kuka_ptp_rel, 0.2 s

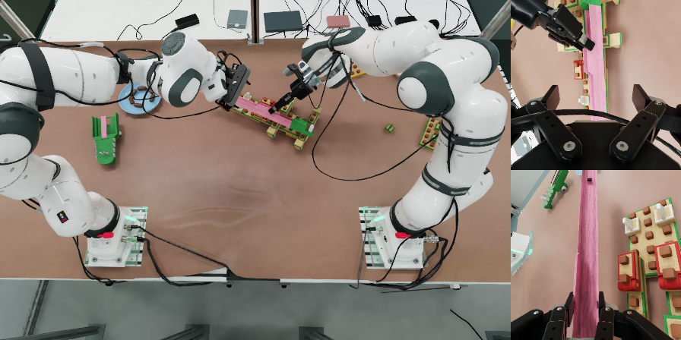R joints 29 23 2 -118 69 128 -75, 441 -75 134, -24 74 -63, 70 -31 -64, 31. L joints -53 -2 3 -133 -13 160 84, 394 37 282, 24 -44 -87, -77 46 -44, 88. Camera -268 -27 1087, 42 2 -91, 0 -100 -2

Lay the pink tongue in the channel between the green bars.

R: PTP_REL {A1 1.76, A2 -3.82, A3 -0.43, A4 -4.56, A5 -2.64, A6 9.22, A7 -0.39}
R: GRIP(0.1)
L: GRIP(88.3)
